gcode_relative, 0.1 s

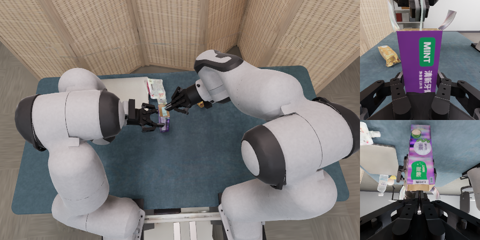R 399 23 212, -12 84 -53, -99 -15 -2, 1. L 396 66 108, 1 -94 -33, -100 -1 -1, 53. Camera -44 -3 1078, 40 -2 -92, -7 -100 -1

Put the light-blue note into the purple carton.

T1 G91 G1 X-0.2 Y-0.1 Z0.9 A0.0 B0.0 C0.0 S0.0
T2 G91 G1 X0.0 Y0.0 Z0.0 A0.0 B0.0 C0.0 S53.0
